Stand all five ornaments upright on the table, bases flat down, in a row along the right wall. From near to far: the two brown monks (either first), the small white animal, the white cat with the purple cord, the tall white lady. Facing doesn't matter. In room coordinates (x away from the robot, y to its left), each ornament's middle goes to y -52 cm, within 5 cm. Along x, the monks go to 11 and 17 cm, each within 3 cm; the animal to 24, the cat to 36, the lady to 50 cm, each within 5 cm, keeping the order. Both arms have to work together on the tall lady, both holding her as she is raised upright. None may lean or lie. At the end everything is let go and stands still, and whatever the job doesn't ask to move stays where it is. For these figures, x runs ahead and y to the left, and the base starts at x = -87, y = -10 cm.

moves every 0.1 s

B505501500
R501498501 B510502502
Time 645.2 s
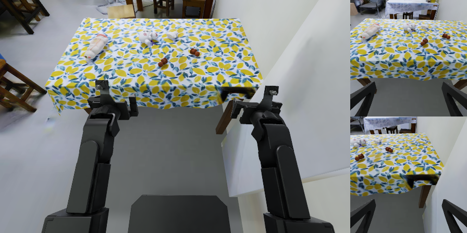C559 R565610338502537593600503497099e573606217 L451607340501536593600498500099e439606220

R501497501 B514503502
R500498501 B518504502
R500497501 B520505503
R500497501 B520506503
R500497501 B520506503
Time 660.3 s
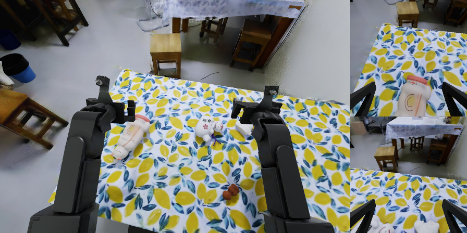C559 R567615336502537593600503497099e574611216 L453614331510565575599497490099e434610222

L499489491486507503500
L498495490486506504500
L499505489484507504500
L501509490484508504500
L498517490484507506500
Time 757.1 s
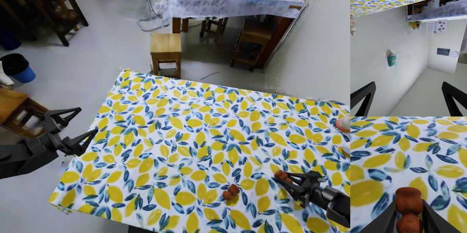C559 R602661279448557564578500563036e641557237 L435606311572504569431496572099e373533256

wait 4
R503491500499500499490
R507482501497499499490
R520484506493498495490
R535488514492497491490
R535492518493498491490
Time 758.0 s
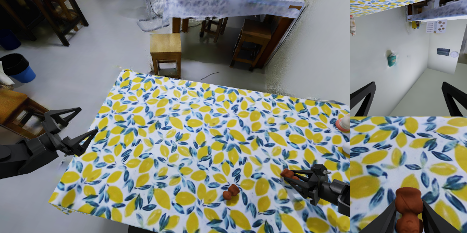C559 R608657281449567555575503566036e643550238 L435606311572504569431496572099e373533256

R538496515492498490490
R544498511491497489490
R551496511491497486490
R552496508490497484490
R550495502489496484490
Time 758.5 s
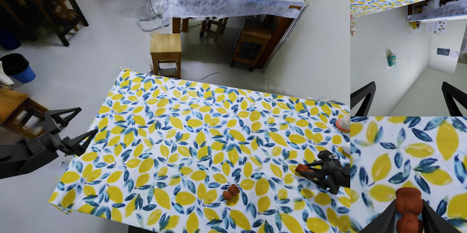C559 R623657284459583538570502571036e644544241 L435606311572504569431496572099e373533256

R548496498488496485490
R546496493488496484490
R546496491489496483490
R542495487489496484490
R542496486489497484490
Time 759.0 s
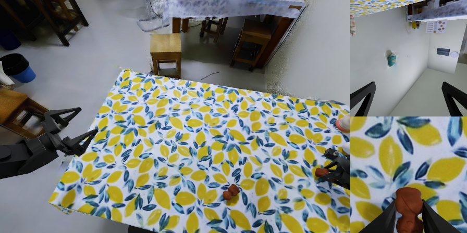C559 R642657280482598512562501578036e644541243 L435606311572504569431496572099e373533256

R540496483489497484490
R540496481489496483490
R538496479489496483490
R536496478489496483490e501499495
R536496478489496483490e501501495
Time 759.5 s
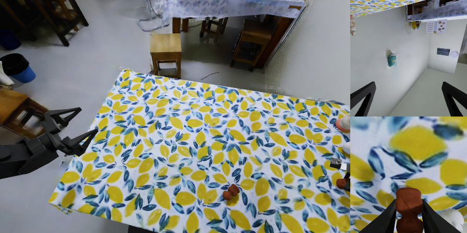C559 R659657270512599491554501584036e644540244 L435606311572504569431496572099e373533256

R533498478491497484490
R532500478491496483490
R529501476490496484490
R519501481493498490490
R514504483494498492490
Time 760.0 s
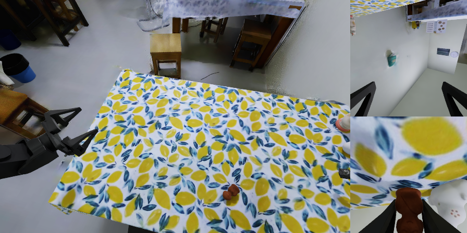C559 R673655262537591481549499587036e644541243 L435606311572504569431496572099e373533256

R513504485494498491490
R514504483494498492490
R512503484495498494490
R509506488496499495490
R505509491497500497490
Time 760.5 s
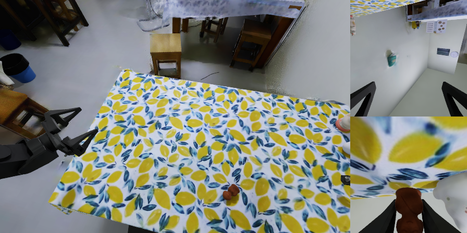C559 R678656258548585476546499589036e644543244 L435606311572504569431496572099e373533256

R501512493
R502511492498499498490
R505509491497499497490
R503509491497500498490
R502508493
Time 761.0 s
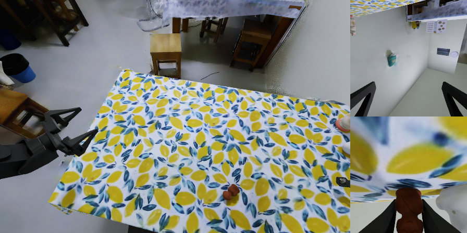C559 R679659258550583476546499589036e642547245 L435606311572504569431496572099e373533256

R502505493
R502503493
R501503493
R500503494
R500503494
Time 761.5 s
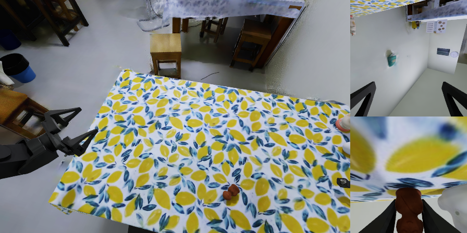C559 R680660257551582475546499589036e642548246 L435606311572504569431496572099e373533256

R499503496
R498503497
R498503497
R497503498
R497503498499500501521
R497503498499500501521
R498503499500500501519
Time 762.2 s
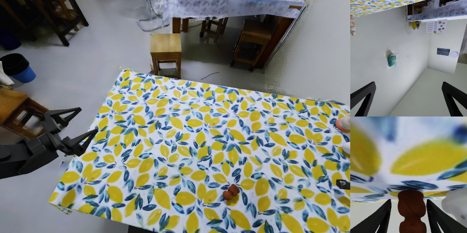C559 R679661256550582474546500589053e642548245 L435606311572504569431496572099e373533256

hold
R502497502
R503497501
R502498502
R495486505
R488474509
R475467512501497502500
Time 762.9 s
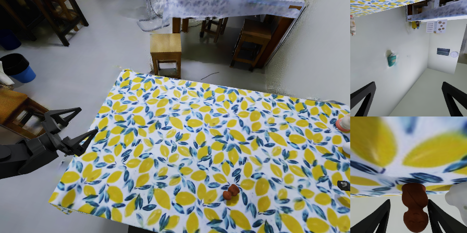C559 R678657254552581472546502589055e643546244 L435606311572504569431496572099e373533256

R468465520503495502500
R458477520504493505500
R455486518504490506500
R456491514502489505500
R458492514502489505500
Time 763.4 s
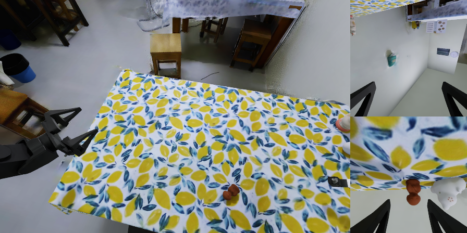C559 R661647260552583479534502594055e646536241 L435606311572504569431496572099e373533256

R459493514503489505500
R460493514503488504500
R459493512502488504500
R459495511502489504500
R457497512502488505500
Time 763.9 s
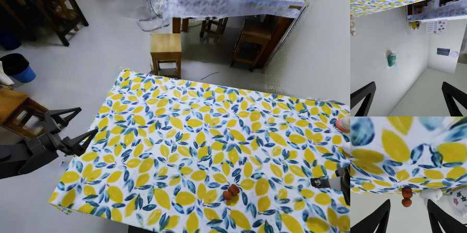C559 R645645264552585491516501599055e646536241 L435606311572504569431496572099e373533256

R456498512502488505500
R452500512502488506500
R449502511501487507500
R450501508500487506500
R452500507501488505500e495518503
